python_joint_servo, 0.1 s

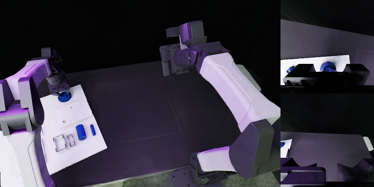R joints 0 72 70 -40 0 0, 336 -249 222, 74 1 -67, 0 -100 -1, 73. L joints -4 130 105 -41 -6 -11, 496 222 31, 42 7 -91, 15 -99 -1, 30. Camera -131 8 719, 61 -16 -78, -25 -97 0
right.servo_j([0.005, 1.255, 1.224, -0.706, -0.006, 0.006])
right.gripper.move(0.073)
left.servo_j([-0.070, 2.262, 1.827, -0.712, -0.100, -0.199])
left.gripper.move(0.030)

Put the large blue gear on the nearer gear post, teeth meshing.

left.servo_j([-0.070, 2.240, 1.892, -0.785, -0.102, -0.198])
left.gripper.move(0.018)
